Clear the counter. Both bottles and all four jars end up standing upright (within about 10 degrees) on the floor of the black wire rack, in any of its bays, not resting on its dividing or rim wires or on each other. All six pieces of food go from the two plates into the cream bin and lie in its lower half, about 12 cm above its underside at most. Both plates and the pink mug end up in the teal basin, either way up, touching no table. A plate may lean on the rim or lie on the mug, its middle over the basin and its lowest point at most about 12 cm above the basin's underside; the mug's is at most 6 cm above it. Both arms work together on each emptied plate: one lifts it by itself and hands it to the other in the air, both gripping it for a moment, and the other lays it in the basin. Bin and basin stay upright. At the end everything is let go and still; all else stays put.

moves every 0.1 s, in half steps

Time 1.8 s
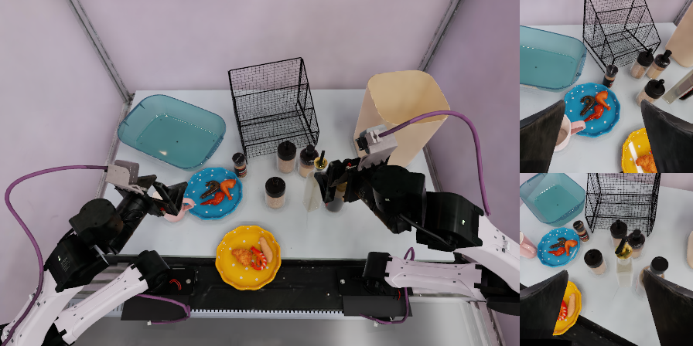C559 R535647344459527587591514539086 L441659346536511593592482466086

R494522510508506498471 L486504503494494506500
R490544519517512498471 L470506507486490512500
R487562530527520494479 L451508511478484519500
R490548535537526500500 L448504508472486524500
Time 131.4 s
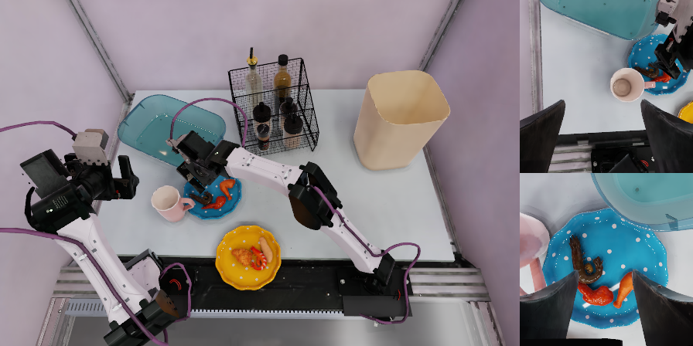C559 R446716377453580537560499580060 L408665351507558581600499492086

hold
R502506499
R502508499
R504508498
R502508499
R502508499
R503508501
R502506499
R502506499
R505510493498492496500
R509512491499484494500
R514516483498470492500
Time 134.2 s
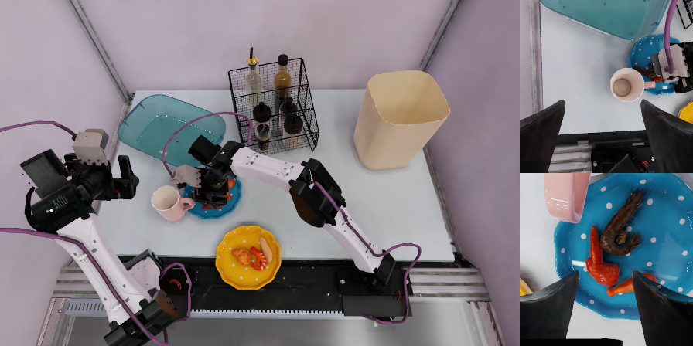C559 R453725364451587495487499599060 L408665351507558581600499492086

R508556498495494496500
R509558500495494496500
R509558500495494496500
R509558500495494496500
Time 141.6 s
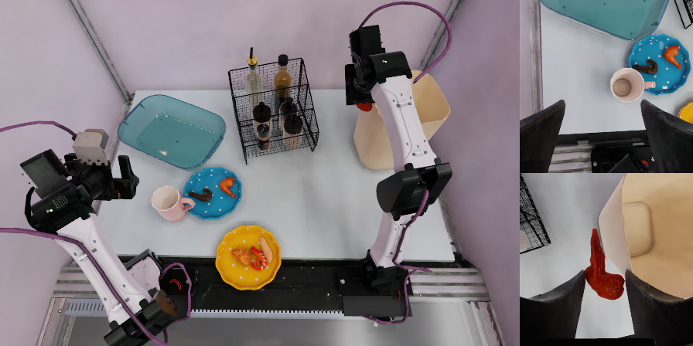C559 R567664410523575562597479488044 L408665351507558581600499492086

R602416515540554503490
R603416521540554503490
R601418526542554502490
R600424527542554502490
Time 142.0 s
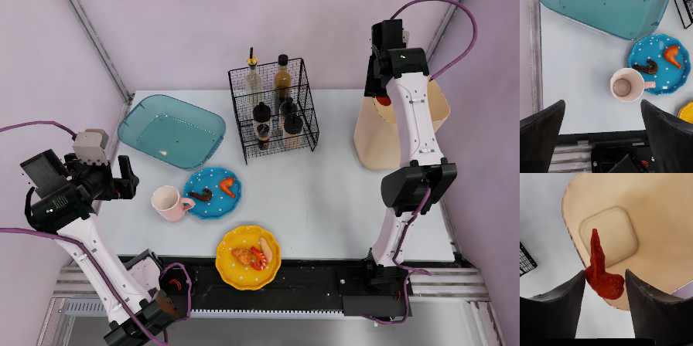C559 R581661413536571561592482466044 L408665351507558581600499492086

R574432518537542500490
R565432514537538500490
R558428514537534498490
R558426514537534498490
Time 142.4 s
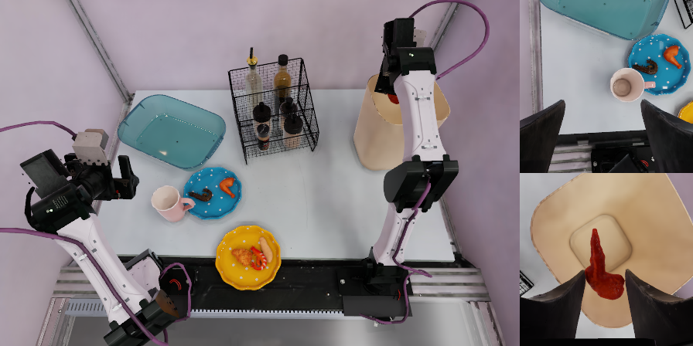C559 R589662415544568559587485453044 L408665351507558581600499492086

R557428512536534499490
R550430511533530498490
R543430508533526498490
R537430505532524496490
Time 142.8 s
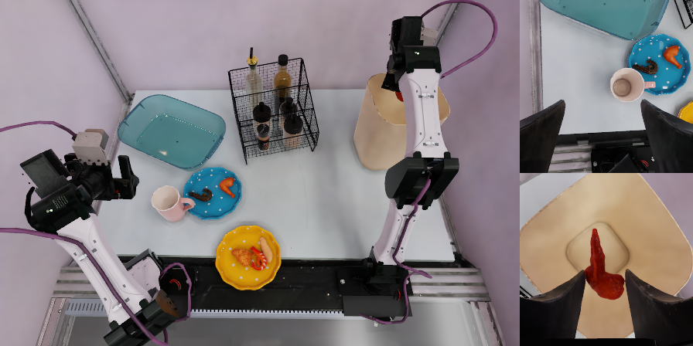C559 R594662417548567557583487446044 L408665351507558581600499492086

R536428503532524496490
R536430503529524495490
R536432503529522495490
R533432502529520495490
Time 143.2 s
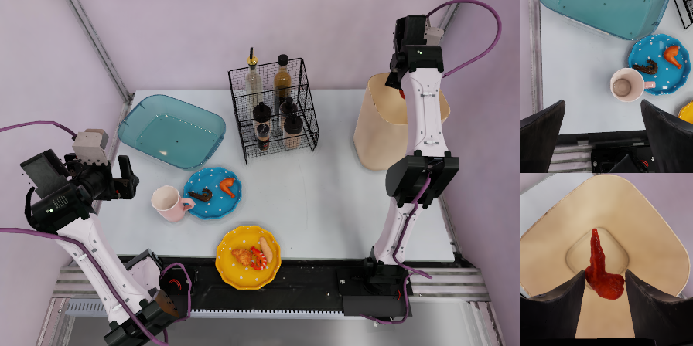C559 R597662418550565556580489442044 L408665351507558581600499492086

R526432497527518494490
R520432496527516494490
R518434495525514495490
R516434496525514495490
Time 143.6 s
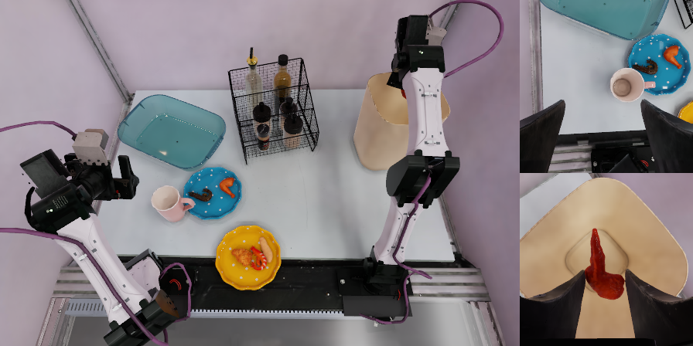C559 R599662419552565556579489440044 L408665351507558581600499492086

R516434496524514494490
R515436494522512495490
R511446494519510497490
R505464493512506498490
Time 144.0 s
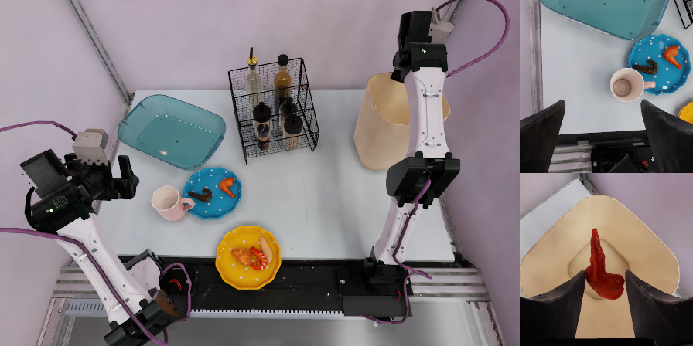C559 R601656419556559558575493435044 L408665351507558581600499492086

R501476490506502499490
R500484491
R498490492
R498496496
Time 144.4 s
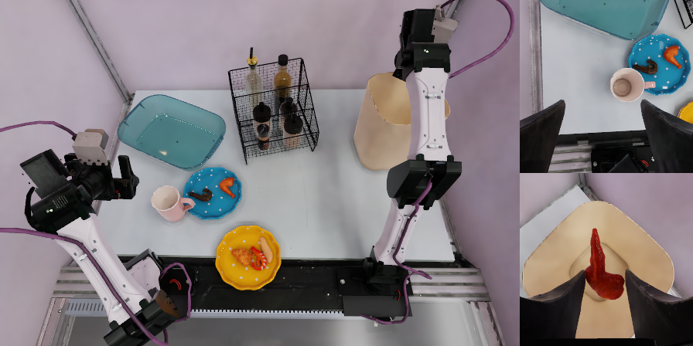C559 R601653418557557559575494434044 L408665351507558581600499492086

hold
R497504499
R497506499
R497506499
R497506499
R497506499
R497506499
R497506499
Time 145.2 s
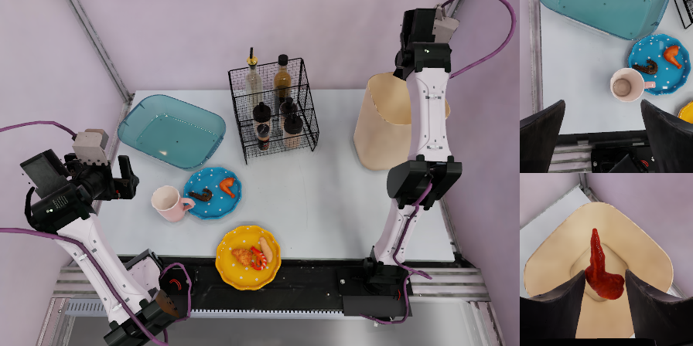C559 R601653418557557559575495434044 L408665351507558581600499492086

R497506499
R498506501
R498506501
R498506501
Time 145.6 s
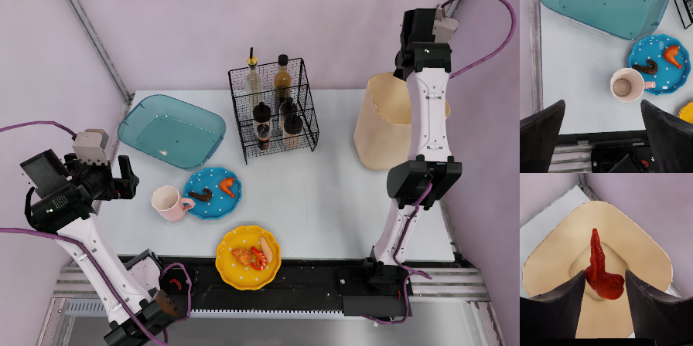C559 R601653418557557559575494434044 L408665351507558581600499492086

R497506504
R499504503
R501530506495500503490
R504556507492500507490
R506582511489500509490
R509592513490502510490
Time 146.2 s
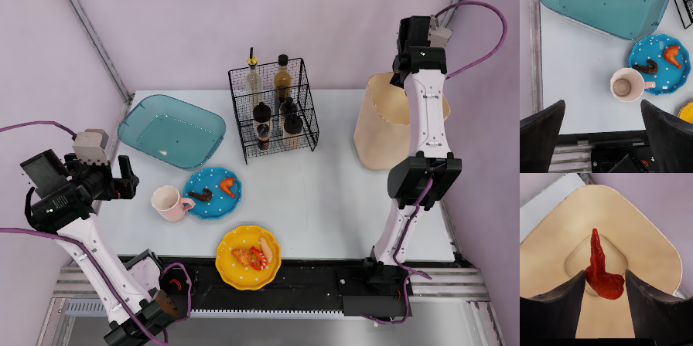C559 R601663418555564554575490435044 L408665351507558581600499492086

R509578516495504512490
R508566518500504512490
R504568516499504514490
R503580514495506516490
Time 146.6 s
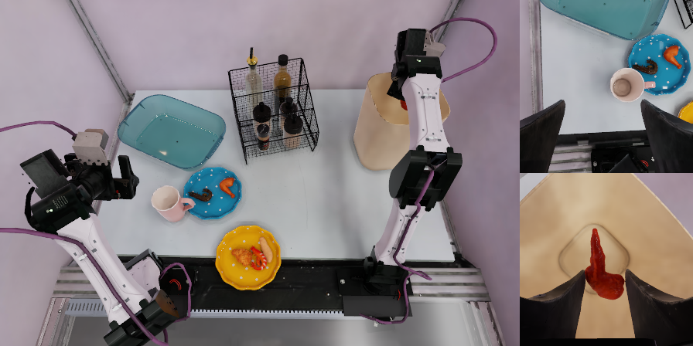C559 R602674418552569550576490436044 L408665351507558581600499492086

R499588510492506518490
R496596509489506517490
R495610507486506519490
R495618507481506520490
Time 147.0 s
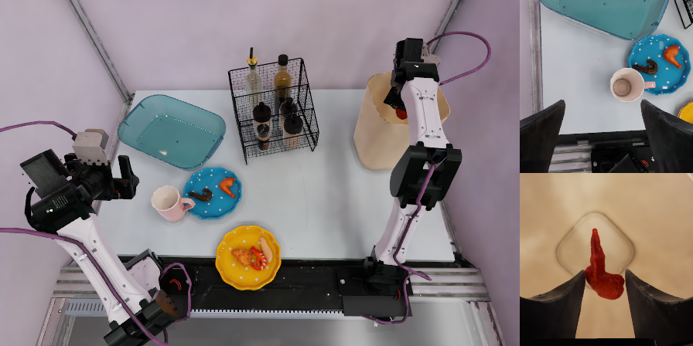C559 R601684417547576545576492436044 L408665351507558581600499492086

R495620503481506520490
R496618500481506520490
R493616495481506520490
R491614496483506519490
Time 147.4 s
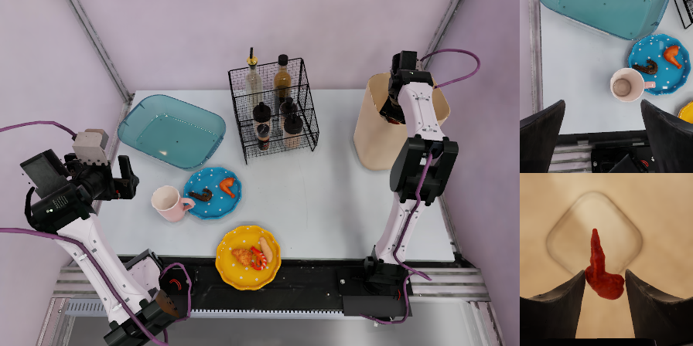C559 R601698416541583537576491436044 L408665351507558581600499492086

R490614494483508519490
R488614491482508517490
R492588493487506514490
R492582493488506511490
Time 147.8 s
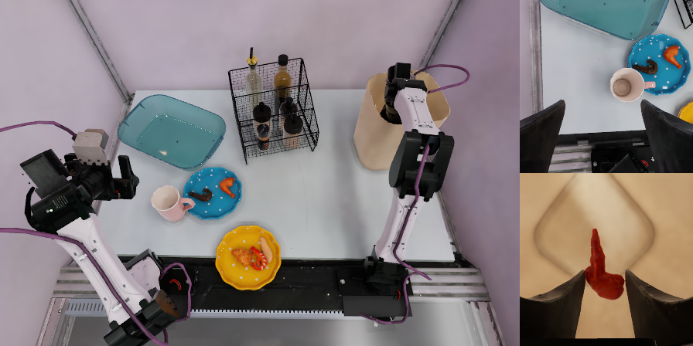C559 R599710415535589530577491436044 L408665351507558581600499492086

R493574492490506510490
R494574494490508510490
R495572491489508509490
R497566490489506509490
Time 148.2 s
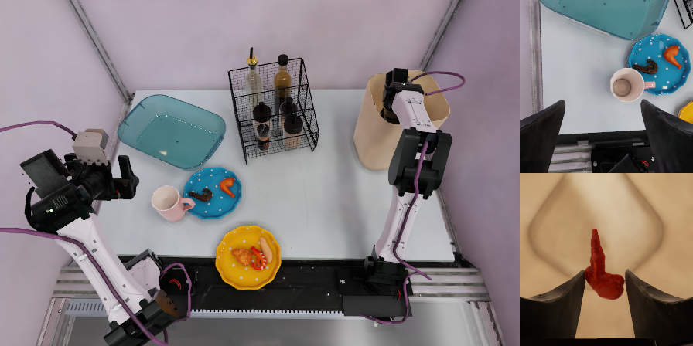C559 R598716414533591527577491436044 L408665351507558581600499492086

R496560489490506508490
R497556490492506507490
R497554490492506507490
R499554489490506508490
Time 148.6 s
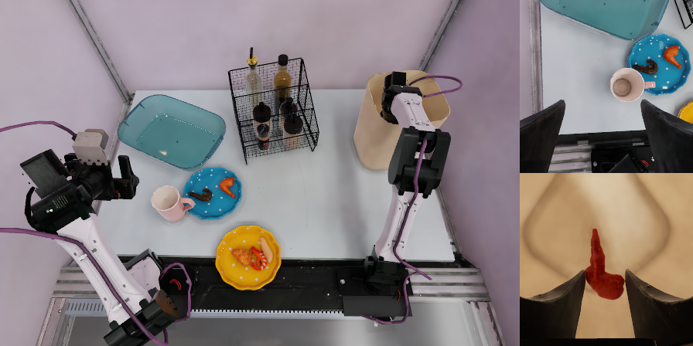C559 R597719414531592525577492437044 L408665351507558581600499492086

R498556488489506506490
R498554488489508506490
R498548488491506505490
R498542488493506504490
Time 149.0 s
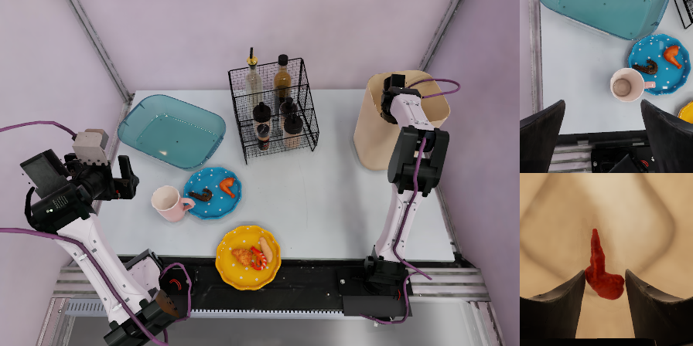C559 R597722414529593524577492436044 L408665351507558581600499492086

R499536489493506504490
R499534489495506503490
R500532491495506503490
R500532491495506503490
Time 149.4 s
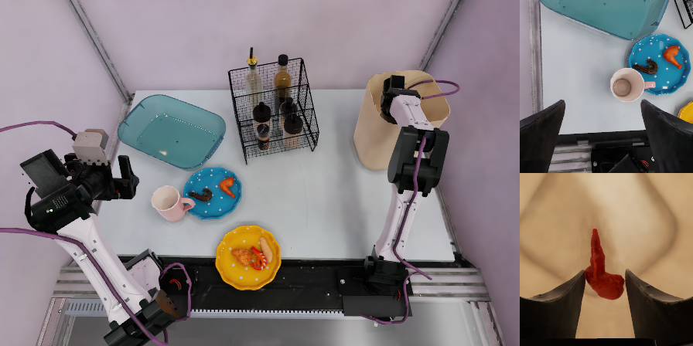C559 R597723413529593523576492436044 L408665351507558581600499492086

R500528491495506503490
R501522493495504503490
R500510496
hold
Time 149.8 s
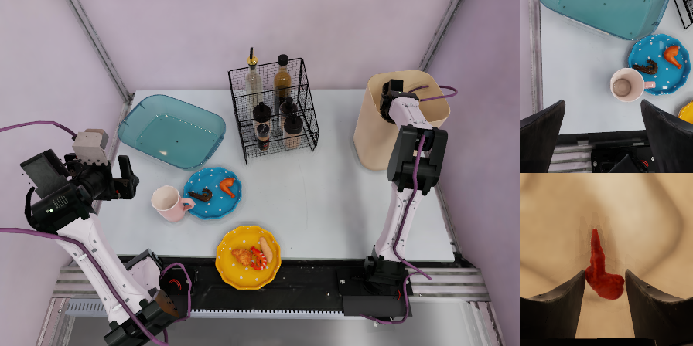C559 R597727412528594520575491435044 L408665351507558581600499492086

hold
R500496500
hold
R500496500
hold
R500496500
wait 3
R500496500500500500515
R500496500500500500515
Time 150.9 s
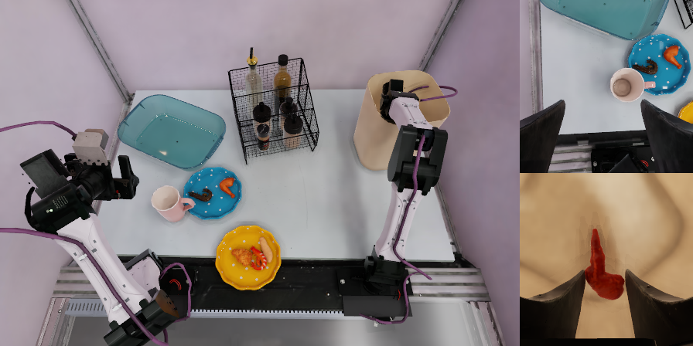C559 R597727412528594520575491434050 L408665351507558581600499492086

R500496500500500500515
hold
hold
hold
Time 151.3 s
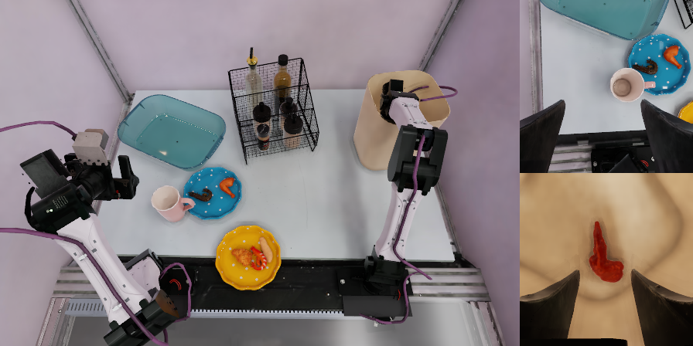C559 R597727412528594520575491434058 L408665351507558581600499492086

R501496502
R507464508508500493500
R510430515515498490500
R516386521523498483500
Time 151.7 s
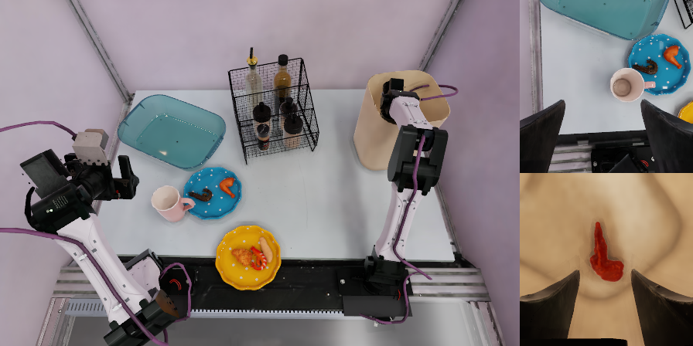C559 R597726413528594520575491434058 L408665351507558581600499492086

R523344526531498474500
R521360521528498476500
R523352517528498473500
R518356513527498471500
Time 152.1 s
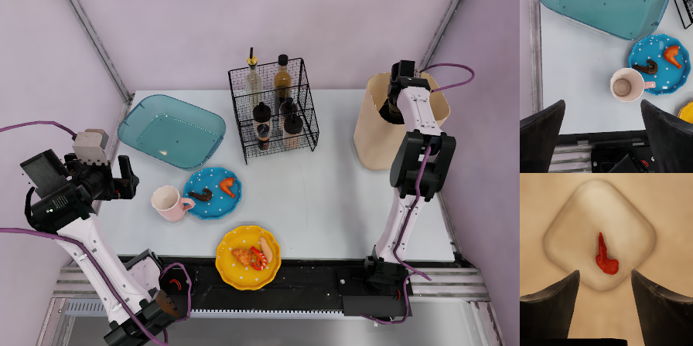C559 R601706417536587534574495432058 L408665351507558581600499492086

R515346510528496468500
R510328510533496464500
R508312510536496462500
R506356503527496469500
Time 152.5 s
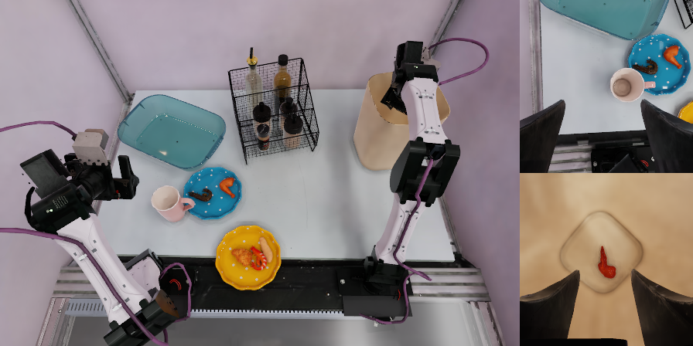C559 R602684420546575547574497433058 L408665351507558581600499492086

R507362501525498470500
R507364496521498472500
R504344498525498470500
R478350494521488472511
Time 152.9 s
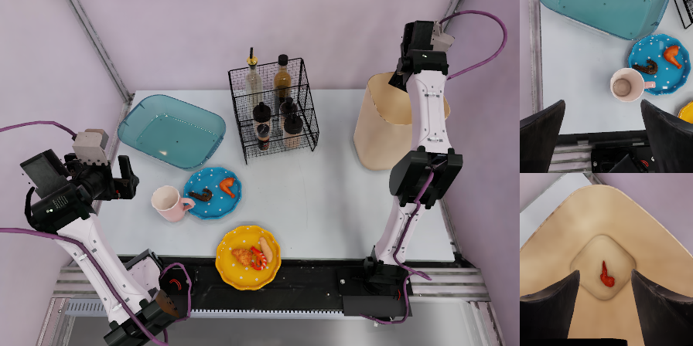C559 R603663422553563557575499433060 L408665351507558581600499492086

R457382487512480475511
R431440479497472481508
R417470473490466485500
R410484470487462489500
